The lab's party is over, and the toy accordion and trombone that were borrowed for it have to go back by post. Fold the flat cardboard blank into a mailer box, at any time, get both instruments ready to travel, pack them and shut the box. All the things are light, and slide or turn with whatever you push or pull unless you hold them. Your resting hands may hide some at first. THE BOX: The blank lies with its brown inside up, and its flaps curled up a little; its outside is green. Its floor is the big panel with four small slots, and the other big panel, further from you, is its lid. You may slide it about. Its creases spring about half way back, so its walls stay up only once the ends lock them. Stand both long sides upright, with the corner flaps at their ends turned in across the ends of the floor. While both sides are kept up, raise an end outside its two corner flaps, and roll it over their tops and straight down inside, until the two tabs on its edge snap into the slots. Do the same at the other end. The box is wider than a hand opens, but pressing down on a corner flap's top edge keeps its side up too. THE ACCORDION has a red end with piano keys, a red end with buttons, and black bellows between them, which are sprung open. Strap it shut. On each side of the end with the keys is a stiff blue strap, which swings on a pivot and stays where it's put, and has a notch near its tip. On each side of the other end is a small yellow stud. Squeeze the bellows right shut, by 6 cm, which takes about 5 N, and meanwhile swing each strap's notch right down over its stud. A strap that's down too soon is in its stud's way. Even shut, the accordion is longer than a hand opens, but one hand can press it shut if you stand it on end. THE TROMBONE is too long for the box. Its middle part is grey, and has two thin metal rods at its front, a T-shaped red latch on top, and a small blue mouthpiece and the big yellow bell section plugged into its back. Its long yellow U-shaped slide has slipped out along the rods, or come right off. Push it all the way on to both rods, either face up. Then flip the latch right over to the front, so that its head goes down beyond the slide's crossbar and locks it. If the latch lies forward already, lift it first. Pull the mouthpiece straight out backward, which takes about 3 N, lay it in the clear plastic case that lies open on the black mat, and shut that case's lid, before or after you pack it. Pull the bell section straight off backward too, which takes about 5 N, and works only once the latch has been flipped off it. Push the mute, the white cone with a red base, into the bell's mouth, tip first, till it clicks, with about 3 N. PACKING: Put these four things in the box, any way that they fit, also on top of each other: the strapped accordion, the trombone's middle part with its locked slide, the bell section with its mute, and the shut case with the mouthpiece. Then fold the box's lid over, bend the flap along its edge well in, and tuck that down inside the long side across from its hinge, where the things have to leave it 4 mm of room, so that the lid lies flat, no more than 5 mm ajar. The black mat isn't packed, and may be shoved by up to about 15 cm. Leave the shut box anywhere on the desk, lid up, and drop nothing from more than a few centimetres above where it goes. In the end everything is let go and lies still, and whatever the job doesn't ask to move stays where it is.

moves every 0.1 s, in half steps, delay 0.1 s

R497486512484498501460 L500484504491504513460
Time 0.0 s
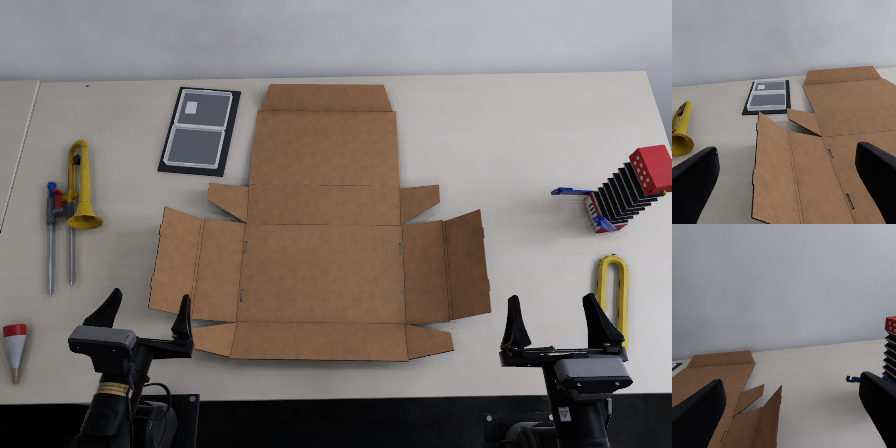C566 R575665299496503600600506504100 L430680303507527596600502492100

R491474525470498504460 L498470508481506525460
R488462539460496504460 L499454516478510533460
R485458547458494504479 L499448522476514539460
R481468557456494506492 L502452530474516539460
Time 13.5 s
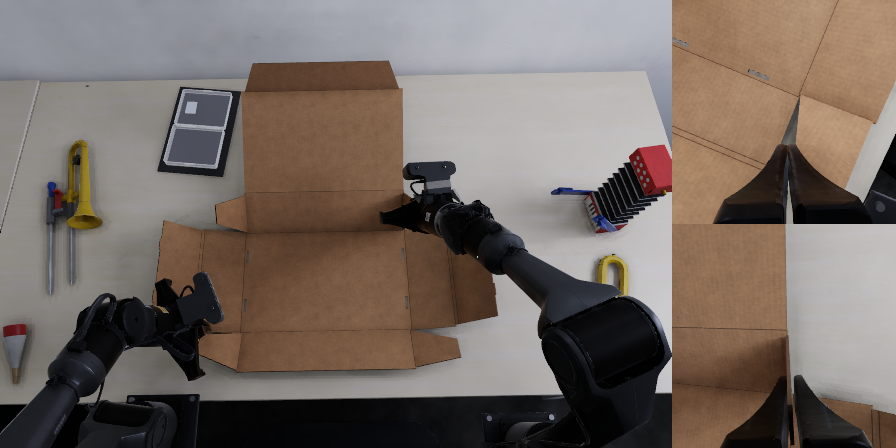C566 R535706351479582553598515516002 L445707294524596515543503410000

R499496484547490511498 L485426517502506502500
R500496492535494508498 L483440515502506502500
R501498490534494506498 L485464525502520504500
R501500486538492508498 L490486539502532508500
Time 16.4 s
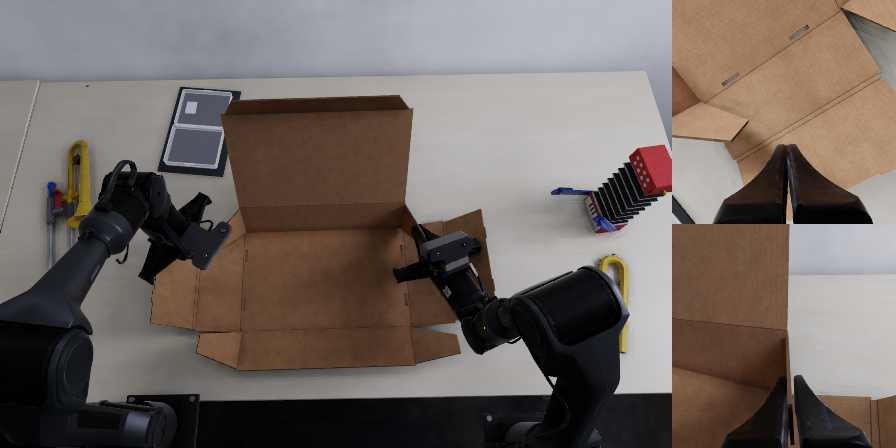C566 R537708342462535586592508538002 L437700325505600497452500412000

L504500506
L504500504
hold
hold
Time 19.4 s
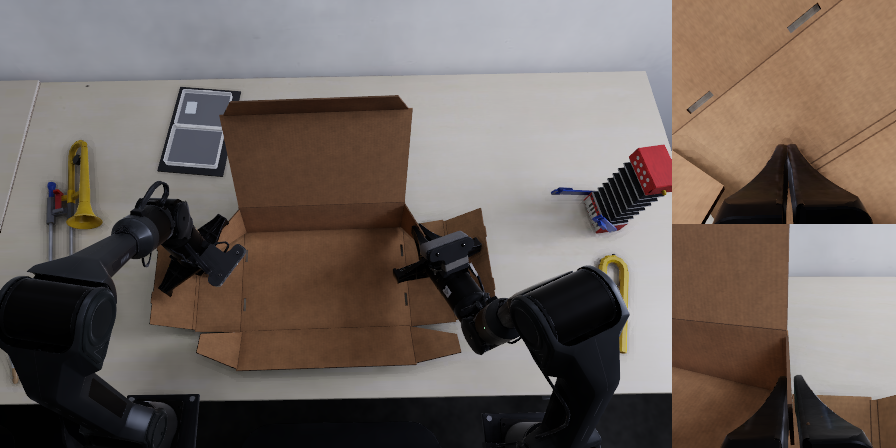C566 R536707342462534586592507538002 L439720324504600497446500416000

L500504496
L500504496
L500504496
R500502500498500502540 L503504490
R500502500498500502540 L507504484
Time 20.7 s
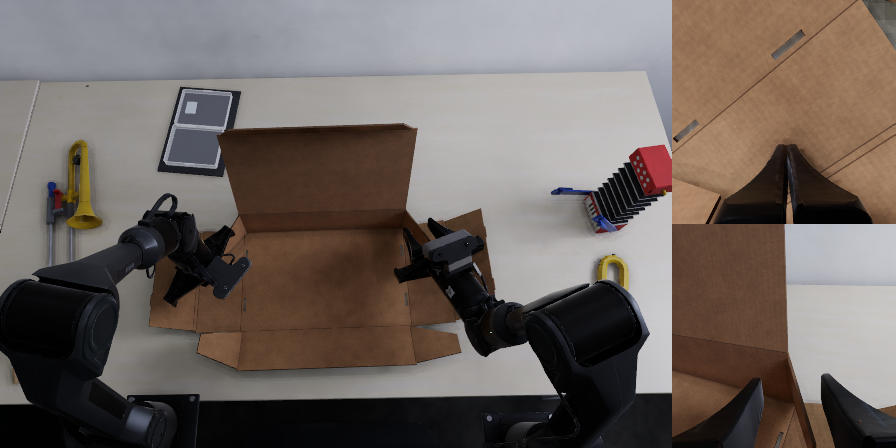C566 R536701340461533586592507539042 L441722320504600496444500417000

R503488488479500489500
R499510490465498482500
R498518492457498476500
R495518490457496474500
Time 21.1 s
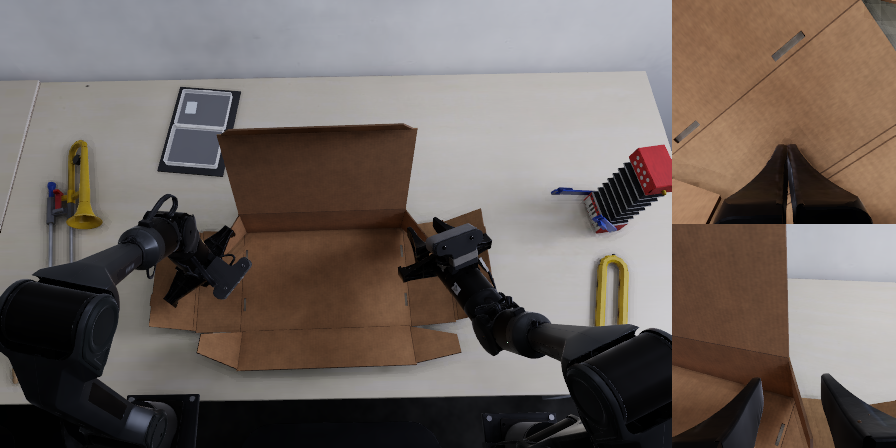C566 R537697338463543582592506538042 L441722320504600497443500418000

R497512482457494474500
R503506476456494472500
R506496466456494472500
R510490455456492472500
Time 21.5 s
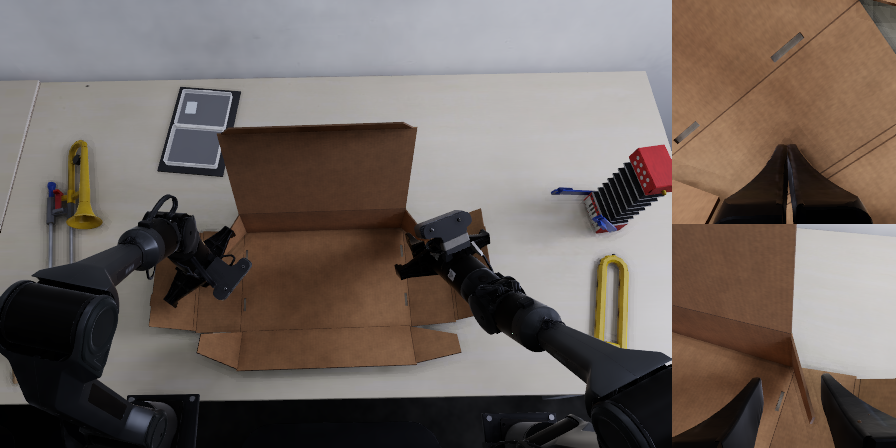C566 R537699336469566568592503540042 L441722320504600497443500418000

R519480443455496474500
R526474432455498476500
R536472424457504486500
R544474419462510494500
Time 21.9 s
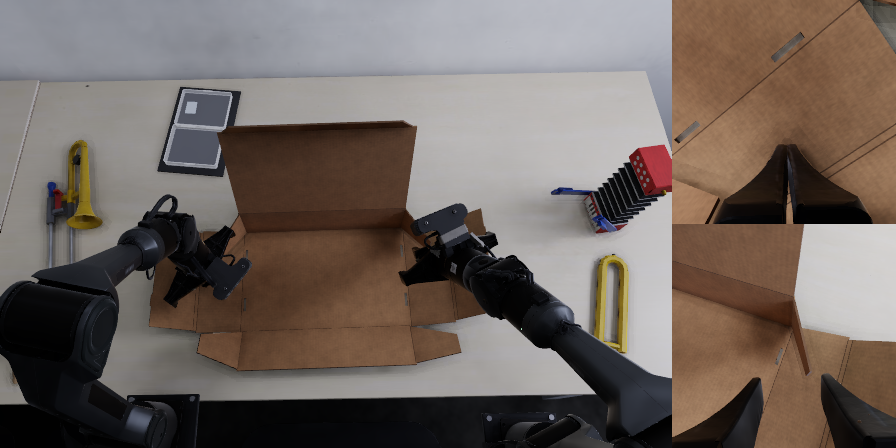C566 R540696327477584550591500542042 L441722320504600497443500418000

R538476428468512500500
R540482430472520508500
R542486428475526515500
R531494442481522513500
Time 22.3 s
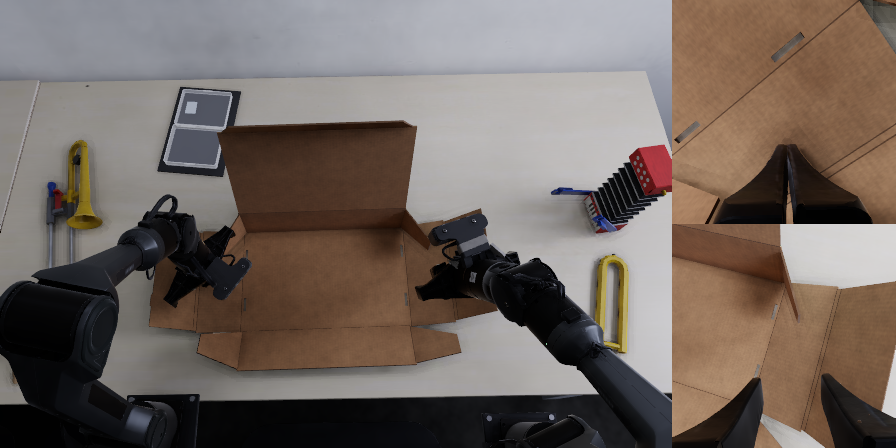C566 R548692315480591537595507532042 L441722320504600497443500418000

R527502436479524517500
R526504430479528521500
R526506420479534527500
R520508419480534529500
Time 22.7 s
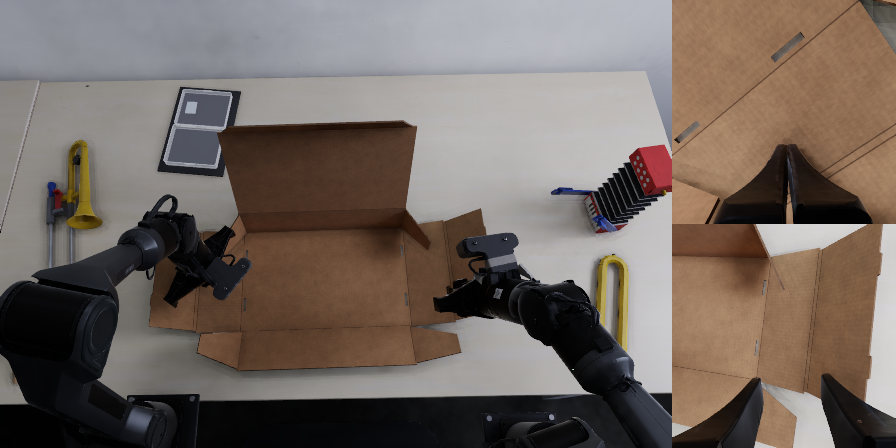C566 R553693306476591533597519515042 L441722320504600497443500418000

R509504441483524521500
R501504448485522521500
R497504452487520521500
R497504450487520521500
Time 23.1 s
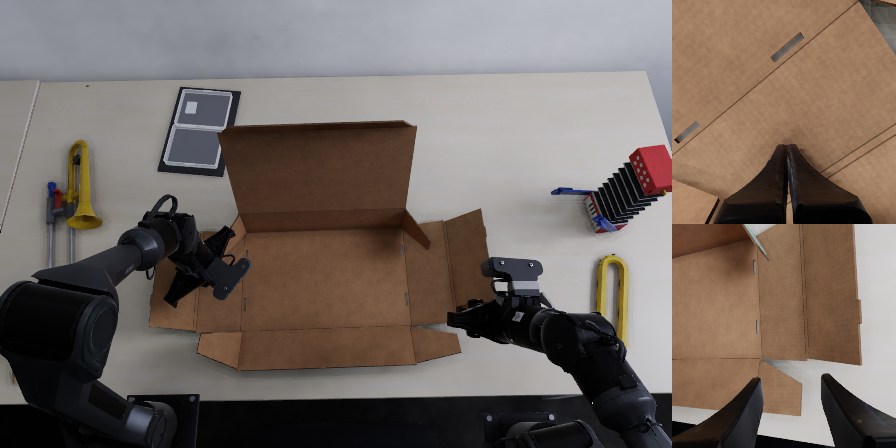C566 R555694298471590532595530501042 L441722320504600497443500418000

R496502460489514517500
R494502466491512517500
R492502468491510515500
R490502468491510515500
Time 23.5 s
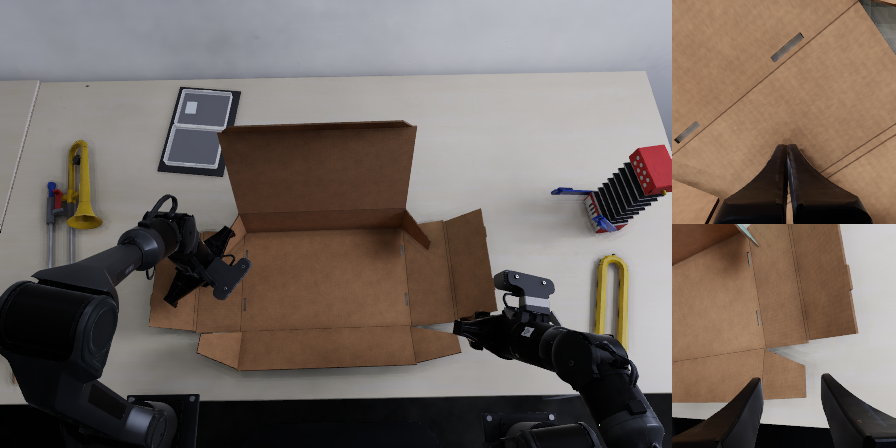C566 R555694294468589532593537492042 L441722320504600497443500418000

R490502470491508515500
R490502470493510514500
R488502471493508514500
R491500474493506512500
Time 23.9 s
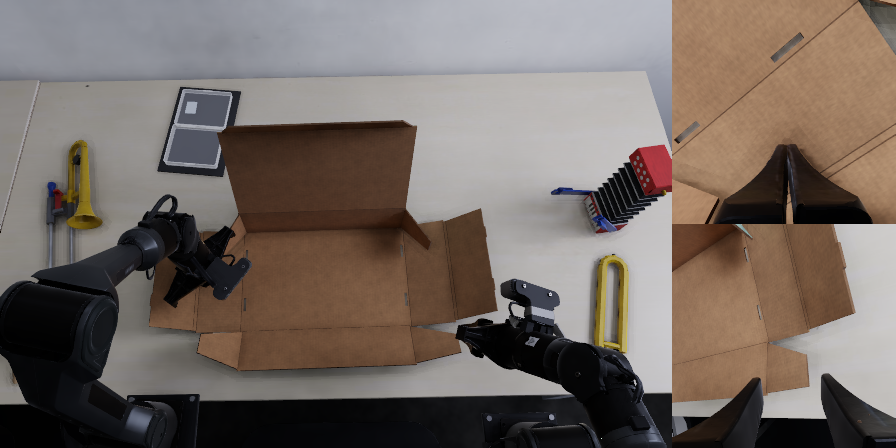C566 R555695290464587533589542485042 L441722320504600497443500418000

R491498480492502508500
R491498484494500506500
R491498486496498504500
R491498486496498504500
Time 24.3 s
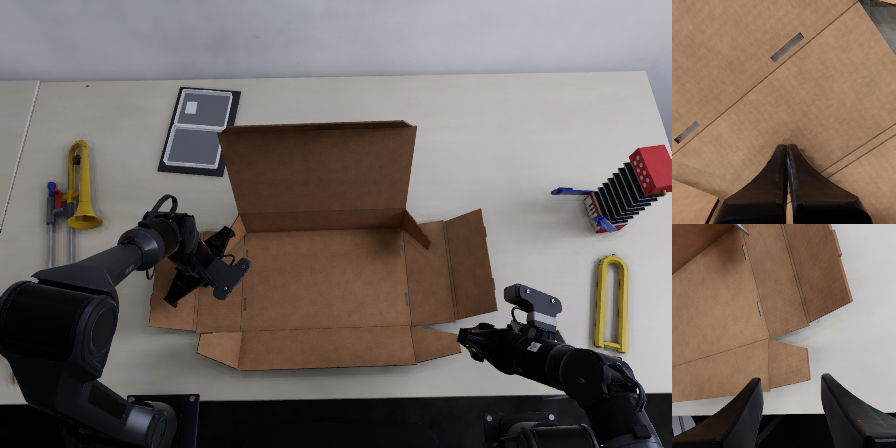C566 R555696289463587533588544483042 L441722320504600497443500418000

R491498488494498504500
R491498490496498504500
R496498494
hold
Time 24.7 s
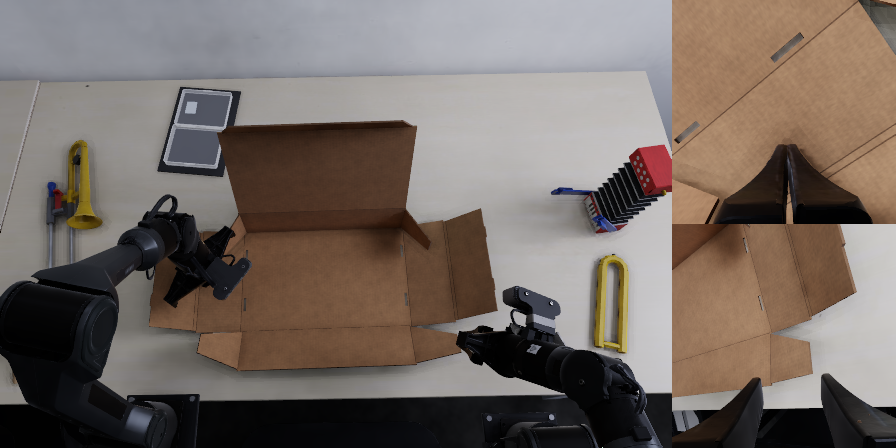C566 R554695288461587531588545483042 L441722320504600497443500418000

hold
hold
hold
R500528504502502498500
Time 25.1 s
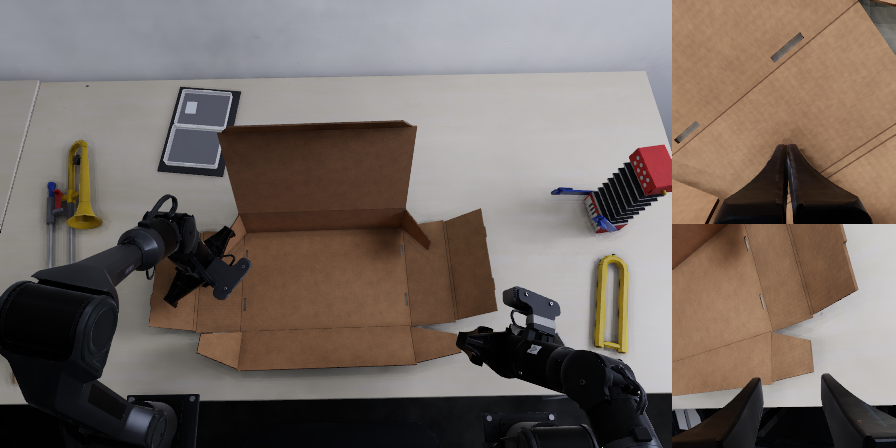C566 R554695288461587531587545483042 L441722320504600497443500418000

R502558508
R503556510
R499556512
R495558512
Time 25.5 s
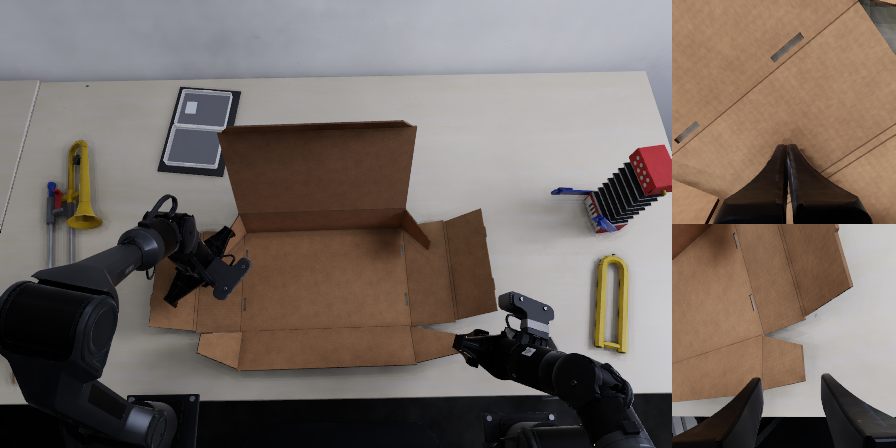C566 R554702288461586532587546482042 L441722320504600497443500418000

R493560512
R491560515
R487550517
R485542517
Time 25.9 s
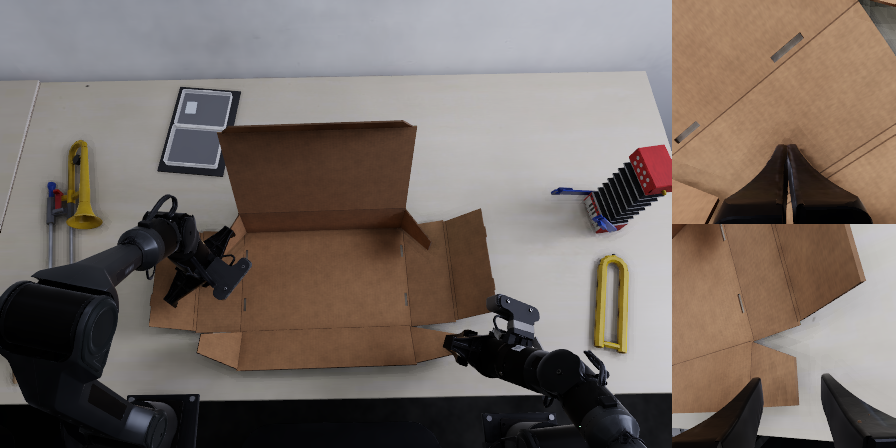C566 R551712290460586533587547483042 L441722320504600497443500418000

R483522513
R483508511
R480492509
R477480513
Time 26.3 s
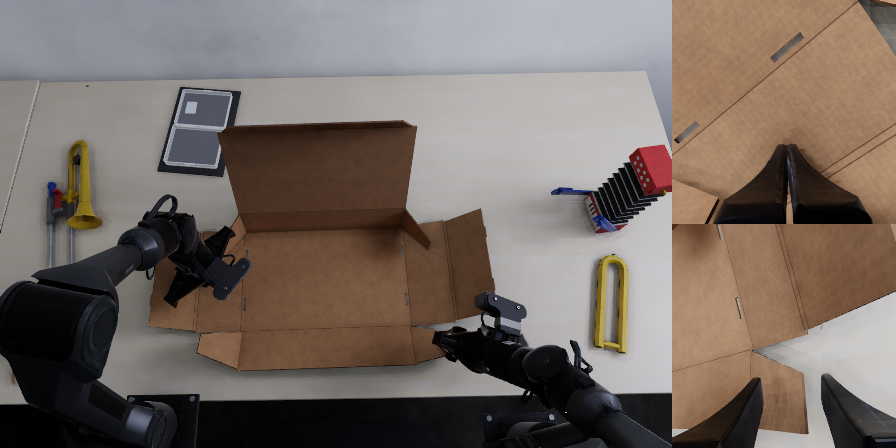C566 R548715292461586533587546482042 L441722320504600497443500418000

R475470519
R473462524
R469462522504500498500
R467462520
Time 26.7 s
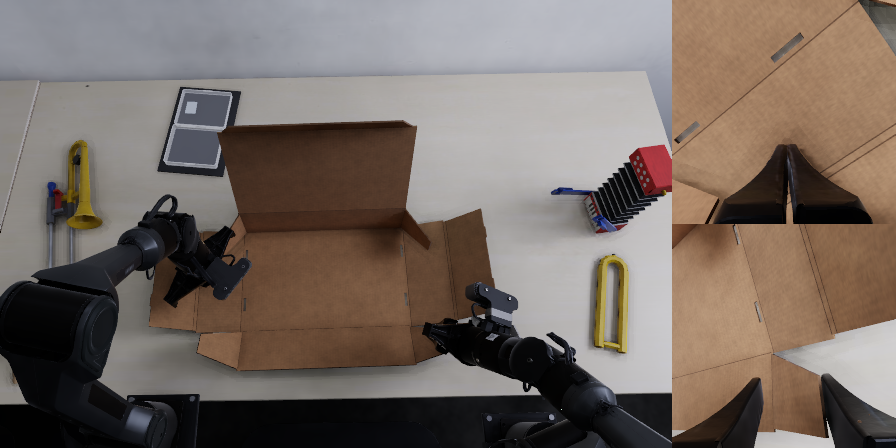C566 R544710294462587532587545481042 L441722320504600497443500418000

R465468516
R463470514
R467476512
R472482510504500500500
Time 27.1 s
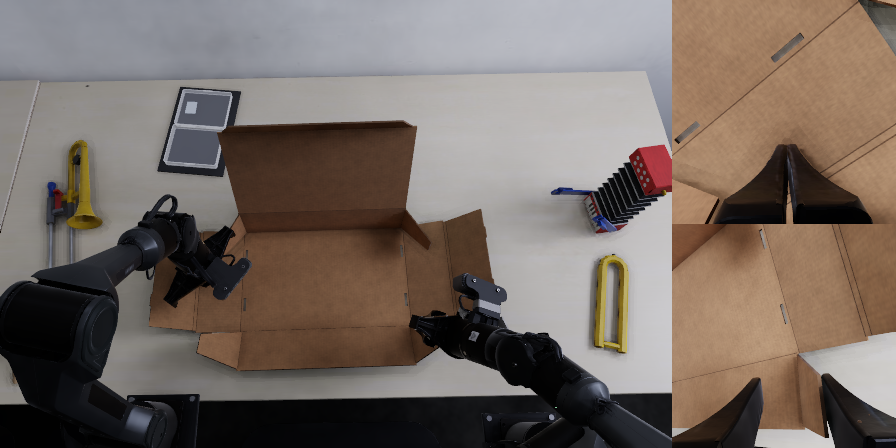C566 R539705296462587533587545481042 L441722320504600497443500418000

R490498503506502498500
R502508498508502498500
R510514497512504497500
R514514495512502497500
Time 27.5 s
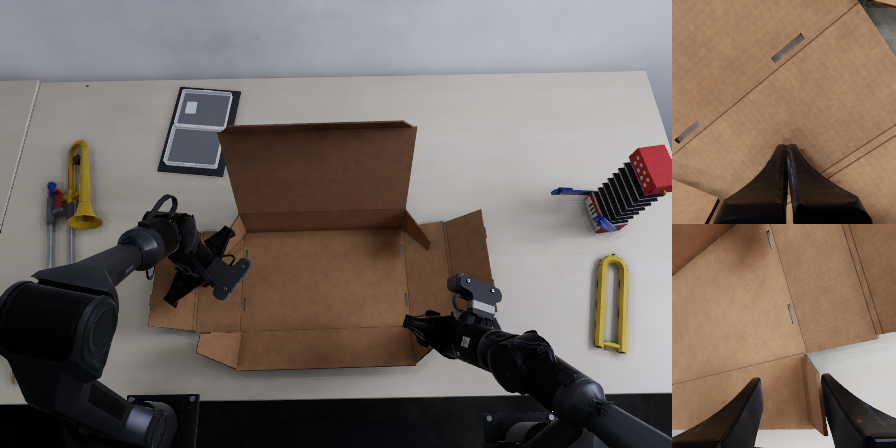C566 R537705296464587535588544481042 L441722320504600497443500418000

R512512495510504499500
R506504500508500500500
R504504500508500502500
R504506498508500500500
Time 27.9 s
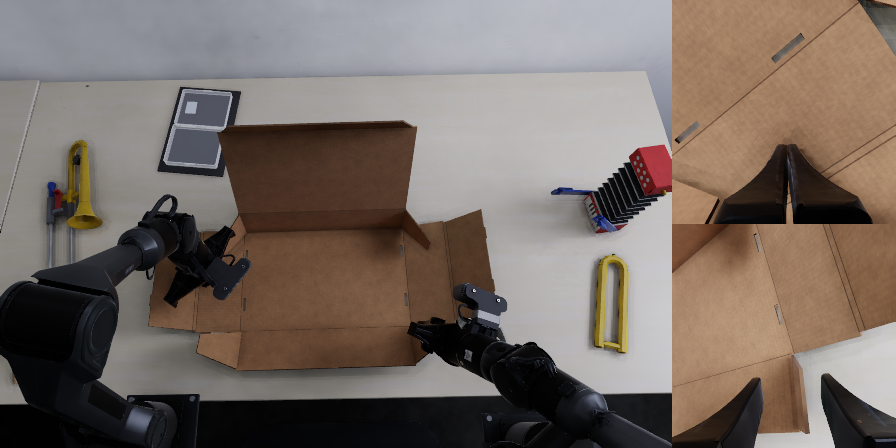C566 R540708294466586538588544480042 L441722320504600497443500418000

R506508496510500499500
R506506498508502500500
R502502500508500502500
R498498502506498502500
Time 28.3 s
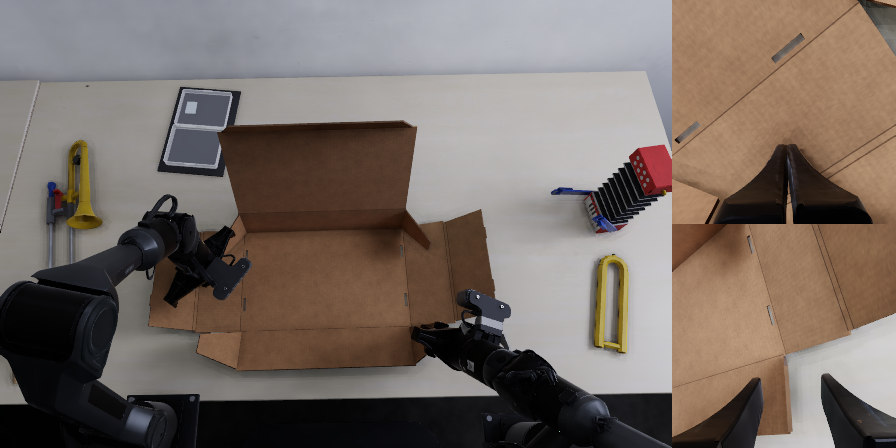C566 R542709294467585541588544480042 L441722320505600497443500418000

R494498502
R494498500
R494498500
R496498500
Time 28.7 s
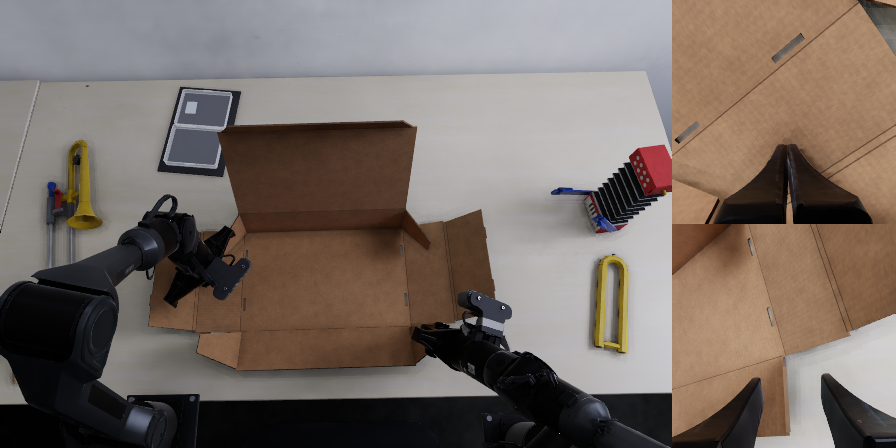C566 R542709294467584542588544481042 L441722320505600497443500418000

R496498502
hold
hold
hold
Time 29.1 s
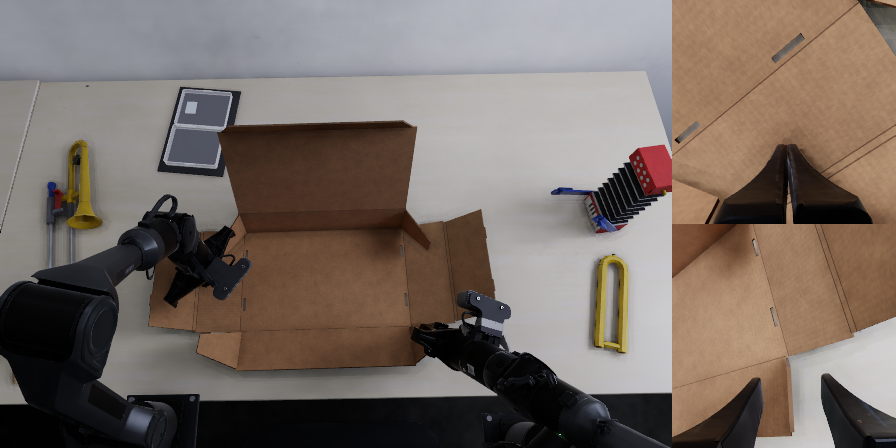C566 R541709294466584543587545482042 L441722320505600497443500418000

hold
hold
R500500500500500500460
R500500500500500500460
R502500500500500500473
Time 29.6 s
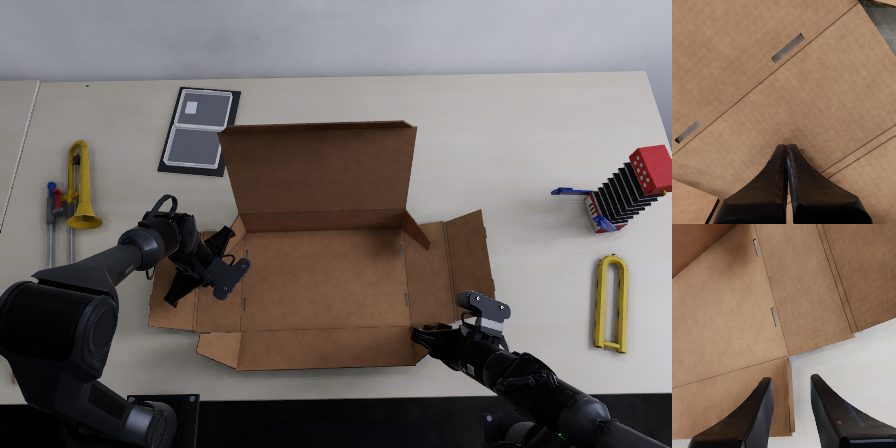C566 R541709294466584543588545482017 L441722320505600497443500418000

R502500500500500500493
R506502506490502497500
R502500506486500497500
R501496512472498498500
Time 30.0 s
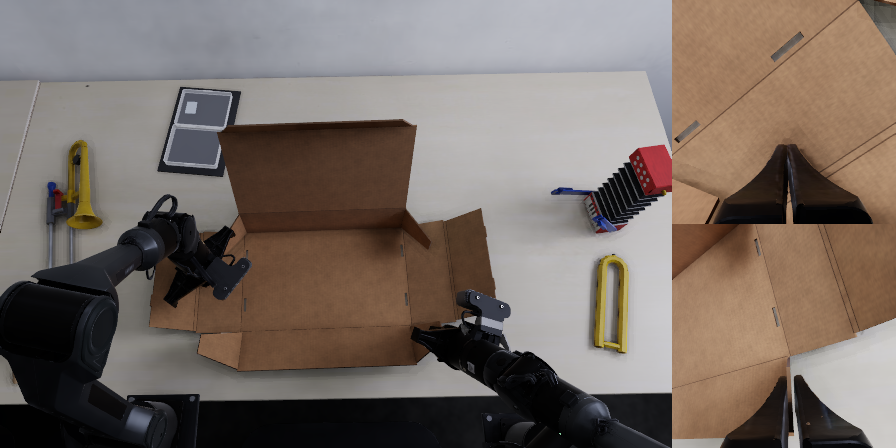C566 R541708295466584542588544483002 L441722320505600497443500418000

R498498508476502499498
R496498508472502502498
R498500508470504500498
R499498512468500500498
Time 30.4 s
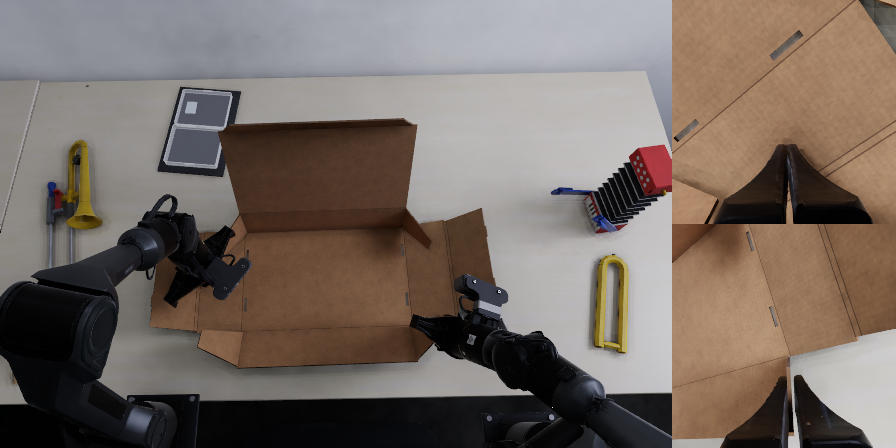C566 R541708296467589532589541478002 L442722320505600497443500418000

R499500510468502500498
R499500510468502502498
R497500510466502502498
R498500506474504501498
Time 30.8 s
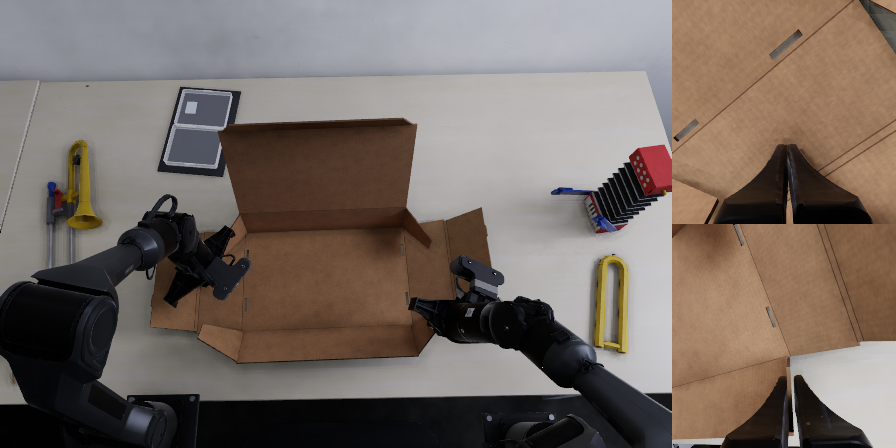C566 R541707299468593518589536473002 L442722320505600497443500418000

R498500500484504501498
R498500496490504501498
R498500498494502500498
R498500498494504502498
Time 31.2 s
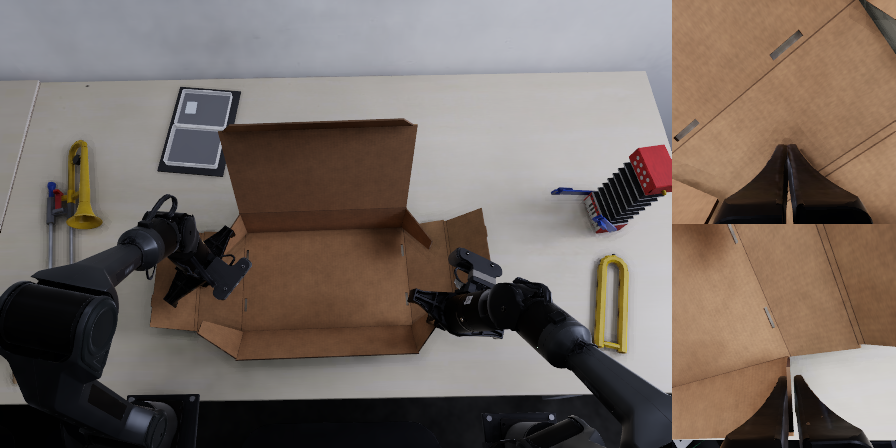C566 R541707300468594512589534470002 L442722320505600497443500418000

R498500500494502502498
hold
hold
hold
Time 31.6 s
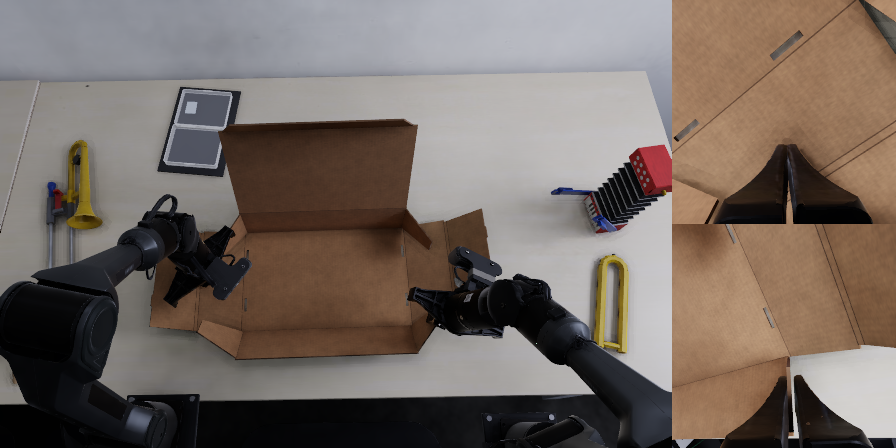C566 R541707300468594510589534469002 L442722320505600497443500418000

hold
hold
hold
R500500498500500500523
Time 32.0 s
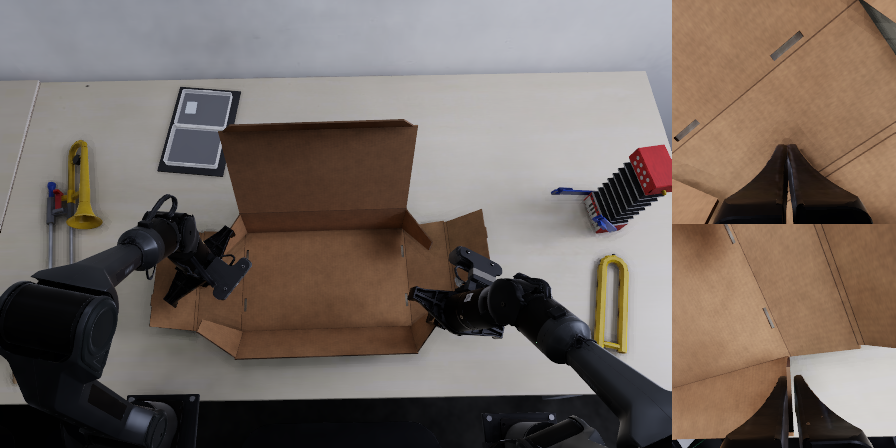C566 R541707300467594510588534468002 L442722320505600497443500418000

R500500498500500500523
R500500500500500500514
hold
hold
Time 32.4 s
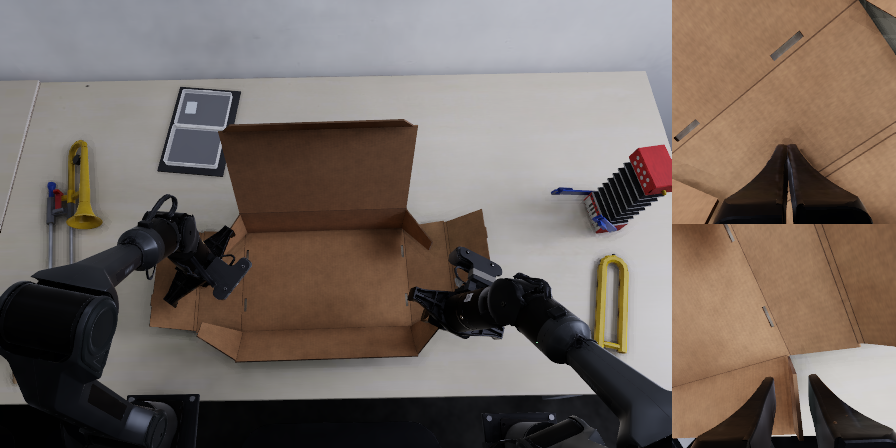C566 R541707300467594509588534468023 L442722320505600497443500418000

hold
R500500500516504495500
R500500498528508492500
R502500498540512492500
R504496502546512491500
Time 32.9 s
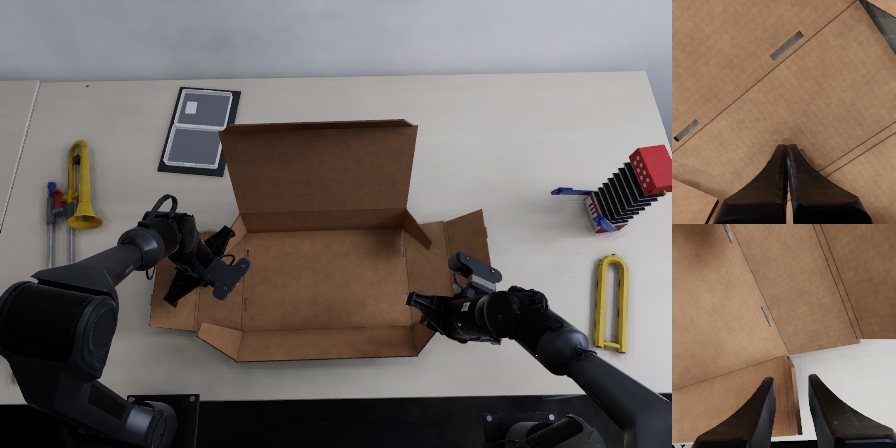C566 R541708299470594516588534468023 L442722320505600497443500418000

R502494502546510491500
R502494502540508494500
R496492504532506498500
R494492504520502501500
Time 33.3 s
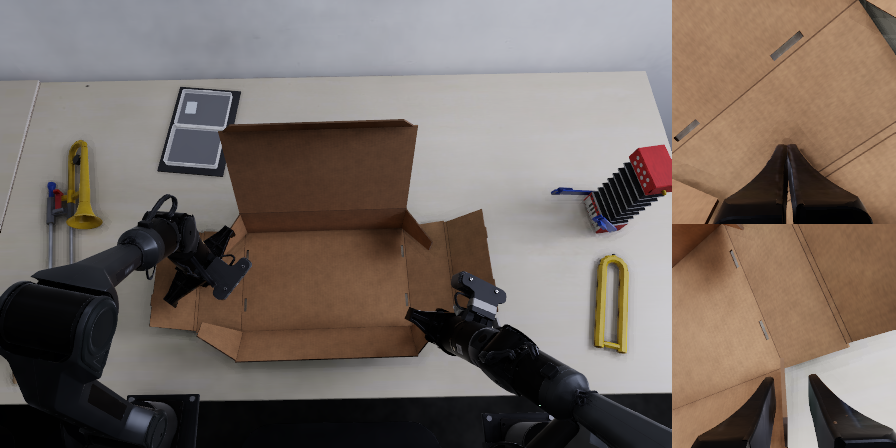C566 R542709298479589540588535469023 L442722320505600497443500418000

R492492502512498503500
R494494500506496504500
R494494498504496502500
R494494498504494502500
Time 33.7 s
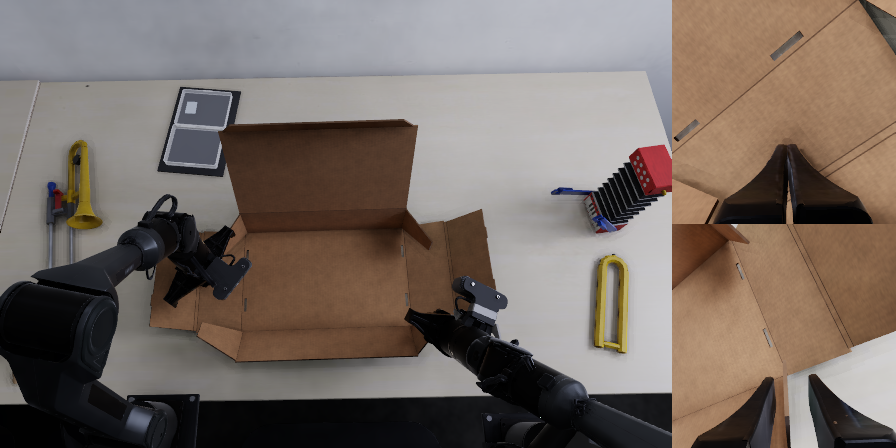C566 R542708299479588543588536469023 L442722320505600497443500418000

R496494498504496502500
R498496500
hold
hold
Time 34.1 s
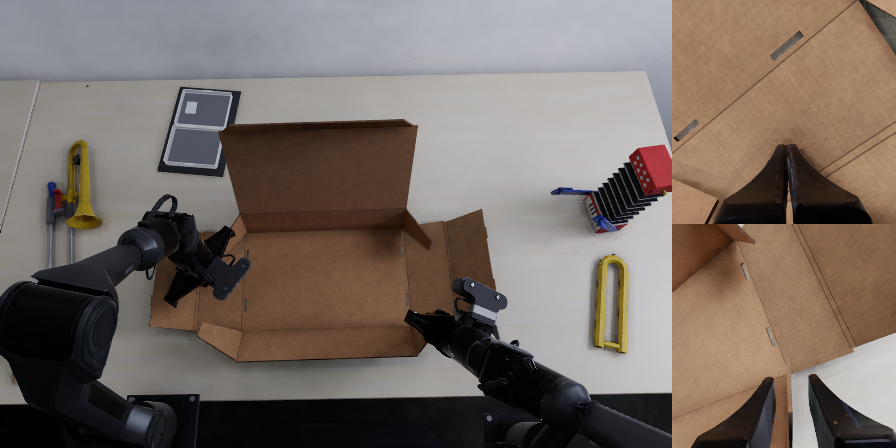C566 R541708299478587544588537471023 L442722320505600497443500418000

hold
hold
hold
R500500500500500500476
R500500500500500500476
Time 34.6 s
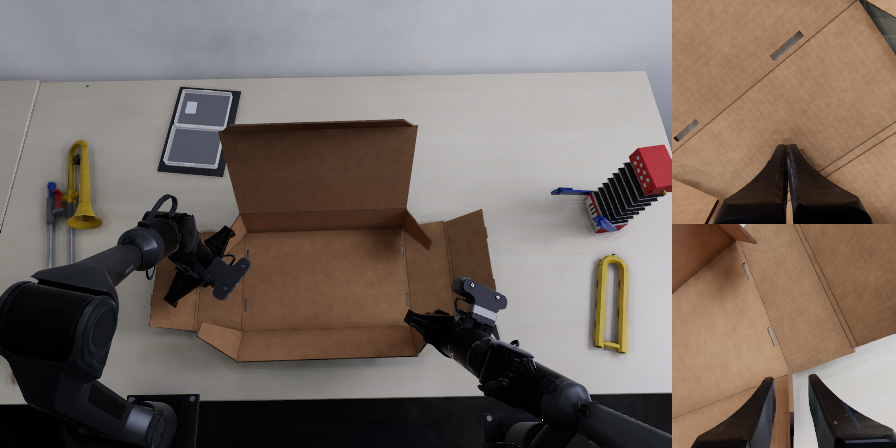C566 R541707299478587545588538471009 L442722320505600497443500418000

R500500500500500500490
hold
hold
hold
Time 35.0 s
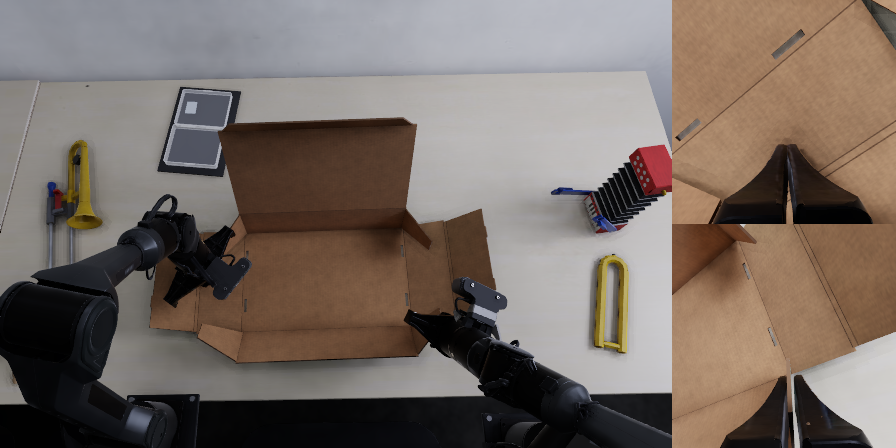C566 R541707299477587545588538471002 L442722320505600497443500418000

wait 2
R500500508486500499498
R501500518474500497498
R497500524462498498498
R497502522456500498498
R497504520454502501498
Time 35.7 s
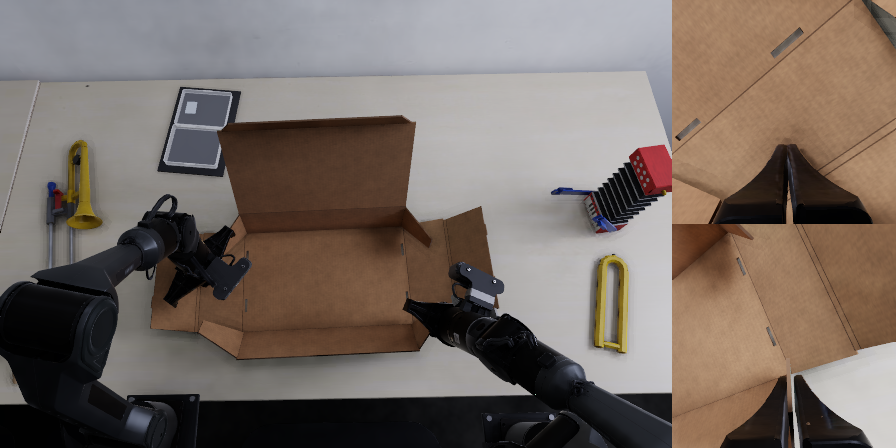C566 R541707302478592533589532468002 L442722320505600497443500418000

R497506518454502501498
R497508518454502501498
R497508518452502501498
R497510516452504501498
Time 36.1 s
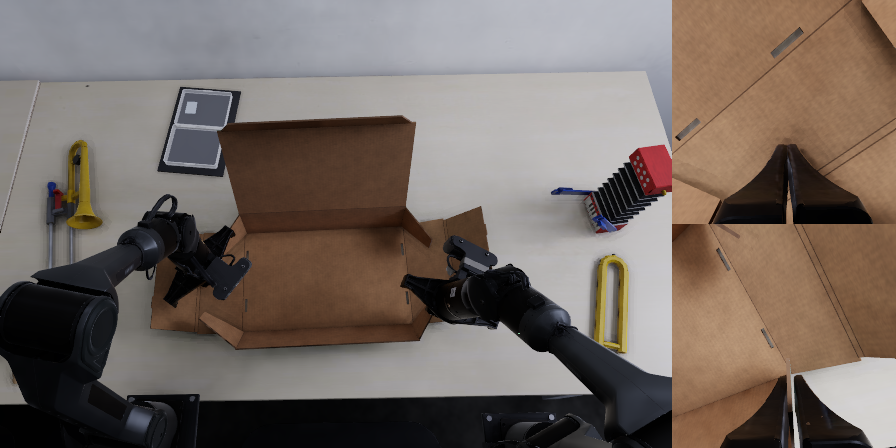C566 R541708306480598508590522461002 L442722320505600497443500418000

R497510516452504499498
R497506510468504500498
R496506508470506500498
R498508508470506500498
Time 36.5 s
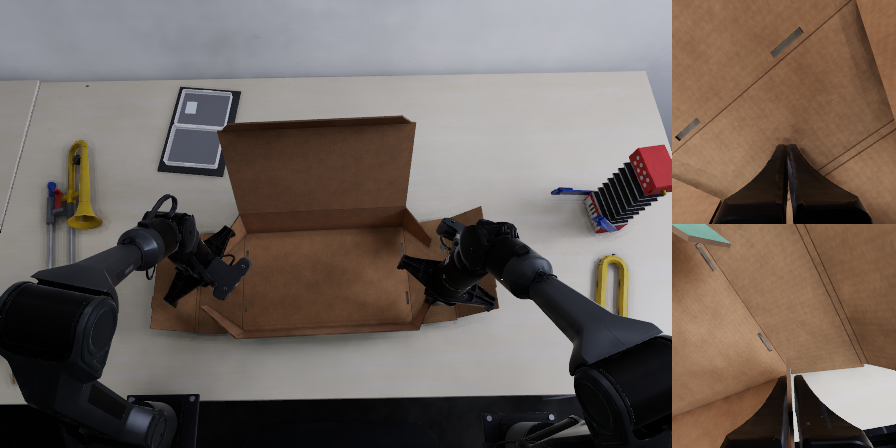C566 R541709309481598490590513459002 L442722320505600497443500418000

R499508510468506500498
R498508508468506502498
R498510508468506500498
R498510508468506500498
